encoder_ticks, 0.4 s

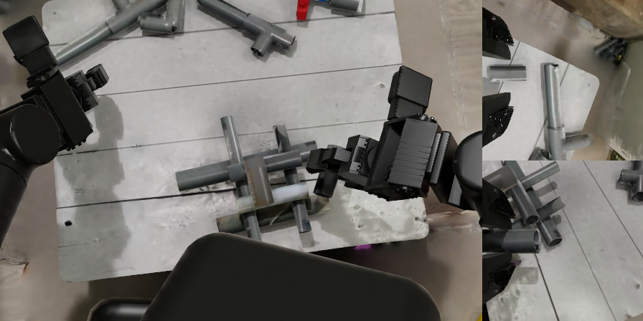R joints -11 -26 31 -82 -100 46 -49, 322 -104 111, 8 31 -95, -28 -91 -32, 29. L joints -19 26 -30 -61 75 25 37, 461 306 68, 39 13 -91, 47 -88 8, 42. Camera 119 29 1308, 18 0 -98, 2 -100 0
1924,1754,2403,1115,907,2577,1495,29,1837,2339,1711,1350,2898,2331,2466,42

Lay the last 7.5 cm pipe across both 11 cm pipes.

1711,1781,2583,1271,1094,2781,1861,19,1837,2339,1711,1350,2898,2331,2466,43
